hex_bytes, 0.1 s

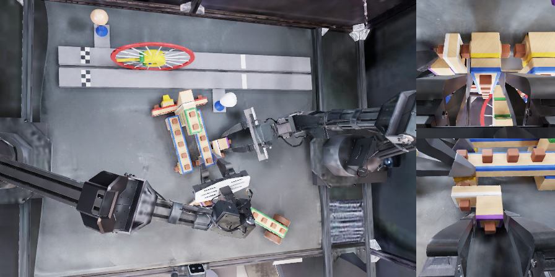R 290 852 51, -84 48 -25, -29 1 96, 31. L 228 821 3, -20 71 68, -96 -1 -27, 31. Camera 870, 27 96 7, 96 -27 0

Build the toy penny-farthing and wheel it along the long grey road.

80380380C8088047FEFFF800800800800800800FFF
